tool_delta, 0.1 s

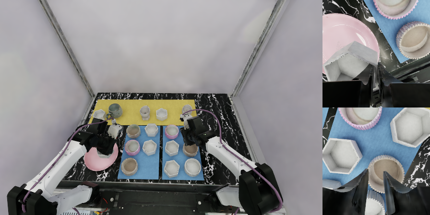R 131 774 415, -24 79 57, 92 0 39, 24. L -288 755 342, 21 92 34, 85 0 -53, 4. Camera 885, -2 76 65, 100 2 0

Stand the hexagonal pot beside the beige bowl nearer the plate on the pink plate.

R500500500500500500501 L479452511505500488496
